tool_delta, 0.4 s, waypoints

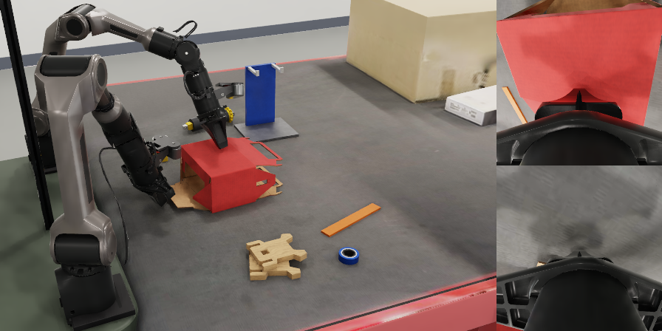R -202 674 1113, 21 95 24, -76 0 65, 0. L -65 583 1221, 35 89 -31, -34 42 84, 0. Camera 692, 0 47 88, 100 0 0

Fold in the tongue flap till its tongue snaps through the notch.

R496498508500495500500 L511510507496505500500
